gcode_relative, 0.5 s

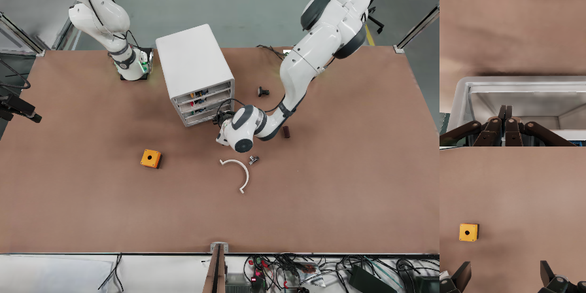R 568 -557 462, 7 1 -100, -9 -100 -1, 85. L 332 16 77, -74 -25 -62, 34 -94 -3, 0. Camera 826 28 938, -33 -2 -94, 0 100 -2

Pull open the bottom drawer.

T2 G91 G1 X-24.4 Y-8.8 Z-23.9 A-0.2 B0.1 C0.0 S0.1
